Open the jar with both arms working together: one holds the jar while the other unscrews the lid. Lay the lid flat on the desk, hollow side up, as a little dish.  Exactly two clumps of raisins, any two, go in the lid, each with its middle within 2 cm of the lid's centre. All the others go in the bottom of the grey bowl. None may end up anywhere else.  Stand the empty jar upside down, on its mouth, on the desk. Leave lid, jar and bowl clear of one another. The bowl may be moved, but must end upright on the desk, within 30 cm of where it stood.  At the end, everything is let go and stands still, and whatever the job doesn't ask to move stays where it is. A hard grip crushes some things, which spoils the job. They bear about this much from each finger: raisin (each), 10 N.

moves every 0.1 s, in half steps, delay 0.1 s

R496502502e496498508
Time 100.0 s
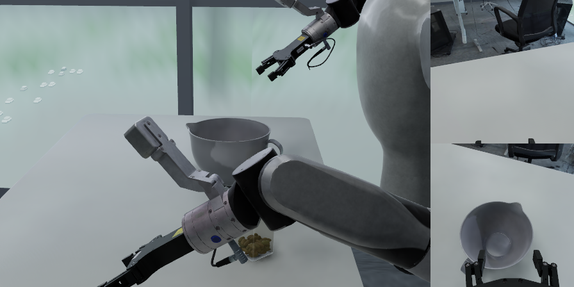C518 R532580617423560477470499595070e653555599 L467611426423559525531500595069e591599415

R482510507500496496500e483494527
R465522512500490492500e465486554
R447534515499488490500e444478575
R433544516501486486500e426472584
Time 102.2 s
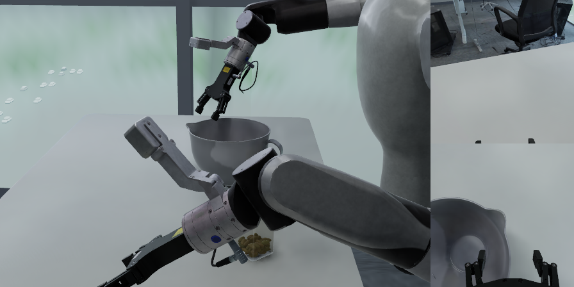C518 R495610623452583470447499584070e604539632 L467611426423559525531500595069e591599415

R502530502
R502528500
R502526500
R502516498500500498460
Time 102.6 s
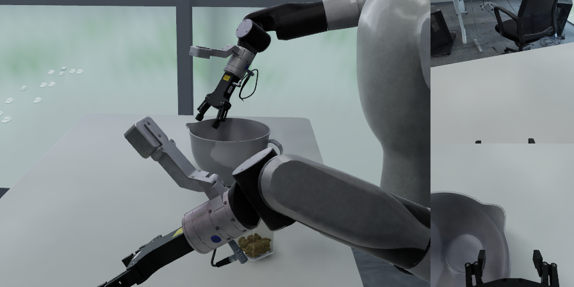C518 R495615624452583470447499585070e602538632 L467611426423559525531500595069e591599415

R502506500500500498460
R502502500498500500460e502508500
R502502500498500500460e504510500
R496494502500500502472
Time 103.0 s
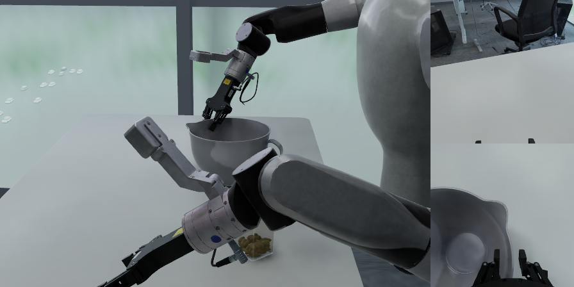C518 R496617623453583470446500584020e602539633 L467611426423559525531500595069e591599415

R498494500500500502489
R502502502500500500494
R502504502500500500494
R502504500500500500494
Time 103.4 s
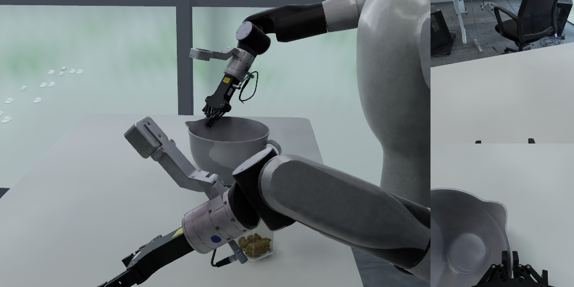C518 R495616624452582470446500584006e602539632 L467611426423559525531500595069e591599415

R499502490
R497502482
R495502474
R495502474
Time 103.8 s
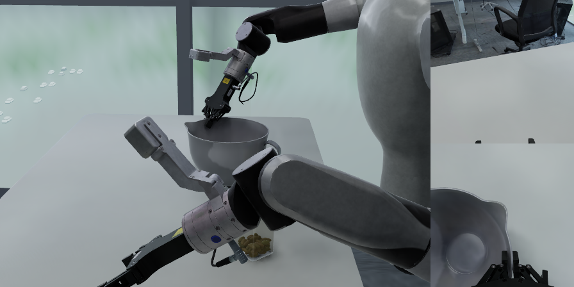C518 R495616622452582470447499585007e602539632 L467611426423559525531500595069e591599415

R494500472
R492500472
R492500470
R492500468
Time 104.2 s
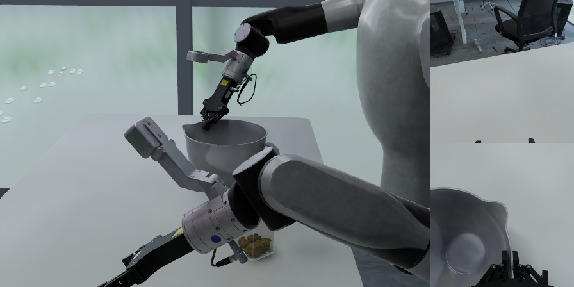C518 R493617617452582470447500585007e601539633 L467611426423559525531500595069e591599415

R492500468
R492500466
R495500478
R495500478
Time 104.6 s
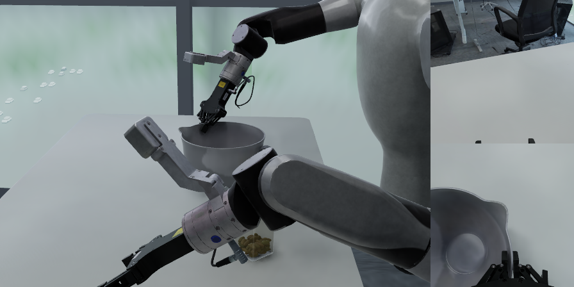C518 R492617612452582470447500585007e600538633 L467611426423559525531500595069e591599415

R492500472
R492500466
R492500466
R492502466
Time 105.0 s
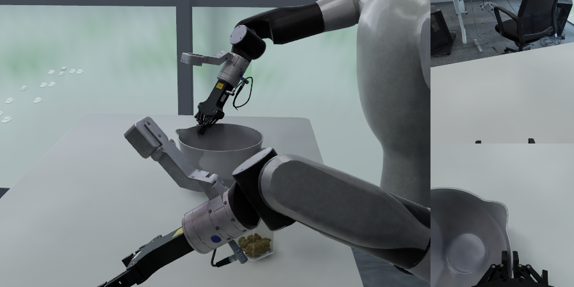C518 R490616607452582470447499585007e598538633 L467611426423559525531500595069e591599415

R494502470
R496502472
R494502470
R494504468
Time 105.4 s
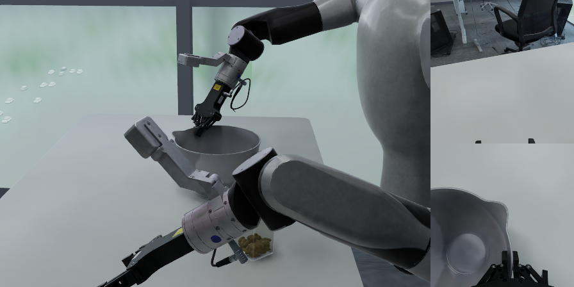C518 R488616602451582470447499585006e595537633 L467611426423559525531500595069e591599415

R494504466
R496504466
R498504470
R498504472
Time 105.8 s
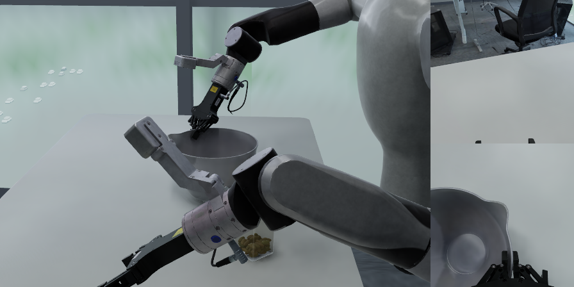C518 R486616596451582470447499585006e592536633 L467611426423559525531500595069e591599415

R496504470
R494504468
R496504468
R496504468
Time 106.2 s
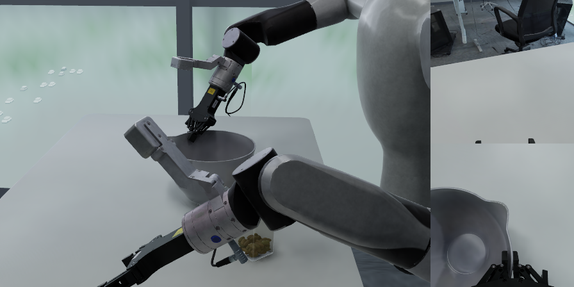C518 R485616591451582470447499585006e589535633 L467611426423559525531500595069e591599415

R496504470
R496504470
R496504470
R496504468
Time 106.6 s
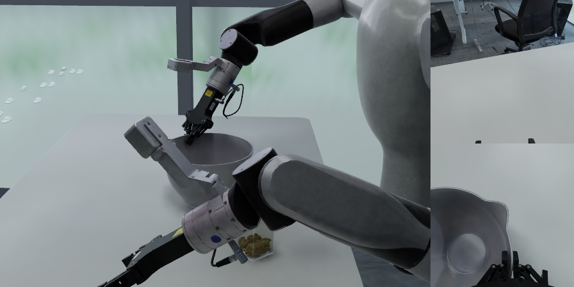C518 R483616586451582470447499585006e585533632 L467611426423559525531500595069e591599415

R496504466
R496502466
R496502470
R496502470e474484493
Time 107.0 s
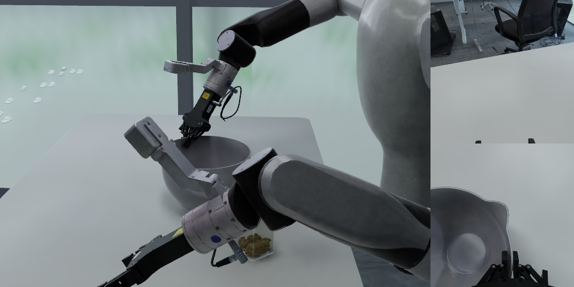C518 R482616580451582470447499585006e581532632 L467611426423559525531500595069e591599415

R496504468e472484492
R494500468
R494500468
R494502468
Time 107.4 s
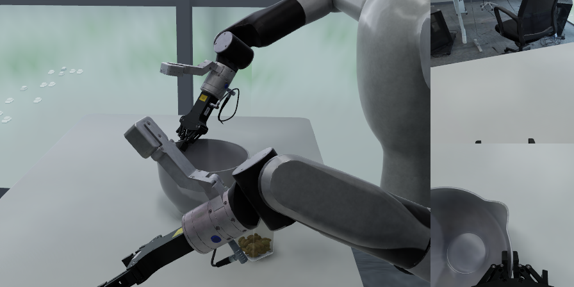C518 R480616575452582470447500585006e576530630 L467611426423559525531500595069e591599415

R496502472
R496502472
R494504470
R494504466
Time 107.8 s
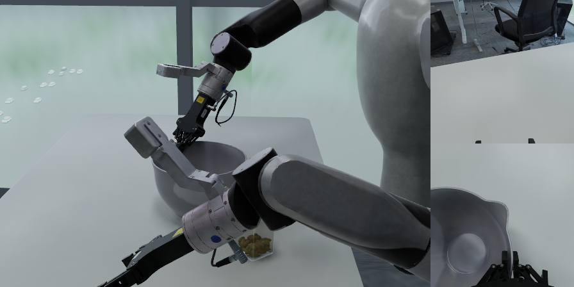C518 R478616569452582470447500585006e572529629 L467611426423559525531500595069e591599415

R496502468
R496502472
R496504472
R497504474
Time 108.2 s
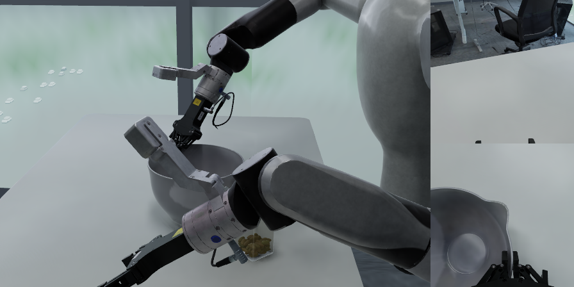C518 R477616564452582470447500585006e567528627 L467611426423559525531500595069e591599415

R497504476
R497502476
R497502476
R499504484500500498536
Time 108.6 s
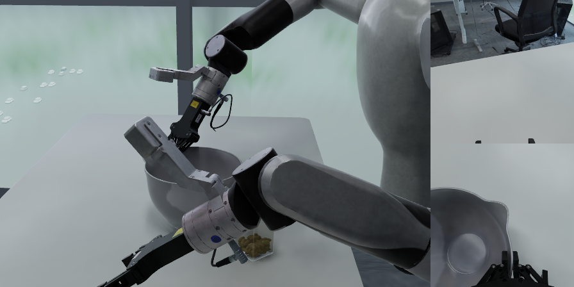C518 R476616559452582470447500585006e564527626 L467611426423559525531500595069e591599415

R502504494500500498536
R500500498500500500529
R500500500500500500510
R500500498
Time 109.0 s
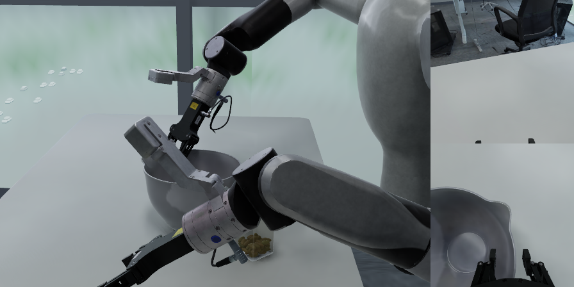C518 R476617558452583470447500585040e562527625 L467611426423559525531500595069e591599415

hold
hold
hold
R500486500500500500528
R498474500500500500528
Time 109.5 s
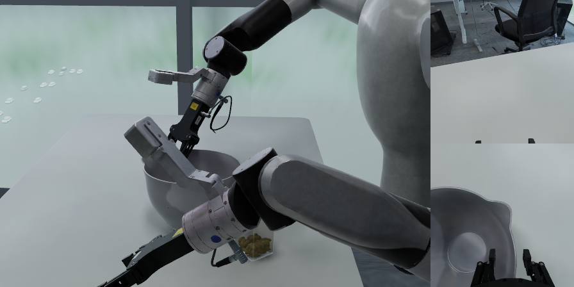C518 R476617558453583470447500585046e562527625 L467611426423559525531500595069e591599415

R498466500500500500518
R498466500500500500505
R498466498
R498466498
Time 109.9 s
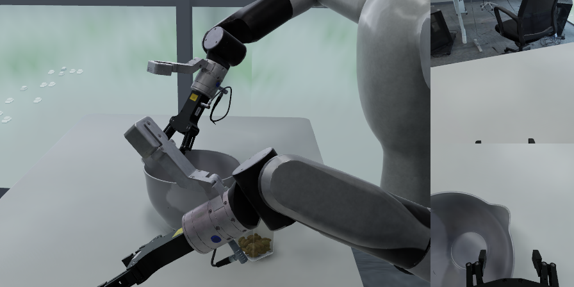C518 R476611558453583471447500585068e564526625 L467611426423559525531500595069e591599415

R498466500
R498470500
R498482500
R498492500e506510504
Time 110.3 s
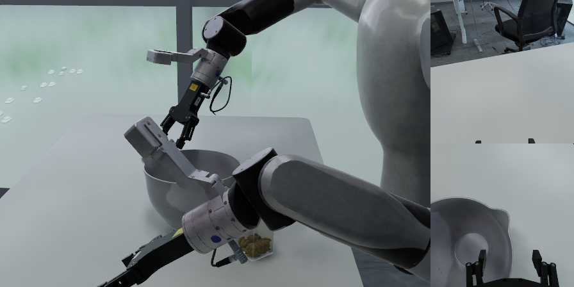C518 R476606558453583471447500585068e565525626 L467611426423559525531500595069e591599415

Re506510504
hold
hold
hold
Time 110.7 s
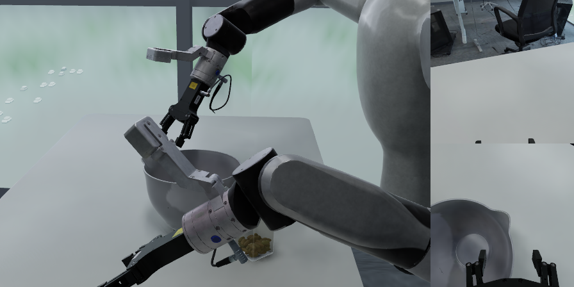C518 R476605558453583470446500584068e566526626 L467611426423559525531500595069e591599415

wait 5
R500500502e504500502
R501498510e508498504
R501496520500502502500e514496505
R498490532502504504500e520494507
R498486540502504504500e527492509
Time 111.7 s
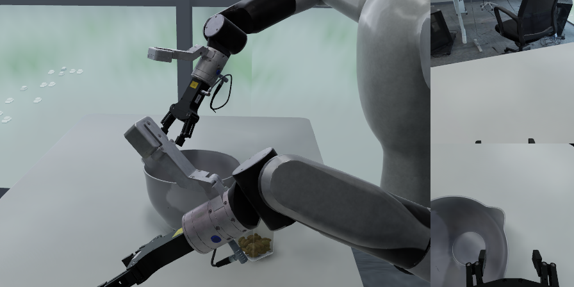C518 R476605561452583471447499585068e568525627 L467611426423559525531500595069e591599415

R498484546502504504500e531492510
R501482554504504506500e537494510
R503480558502506506500e543496512
R505480558500506504500e547500511
